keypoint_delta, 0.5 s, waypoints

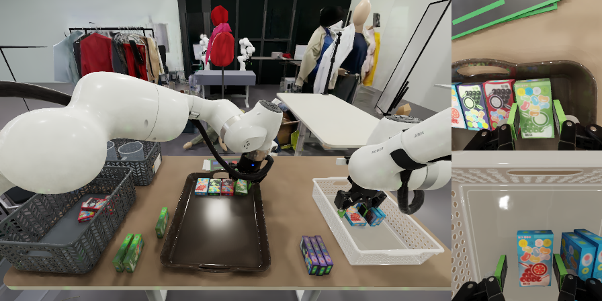R 416 513 467, 0 100 8, 100 0 4, 64. L 63 505 601, -17 97 18, 98 19 -4, 45. Camera 532, 0 51 86, 100 0 0

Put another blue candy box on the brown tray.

R500500499520500500480499500 L494484499512503499486498498
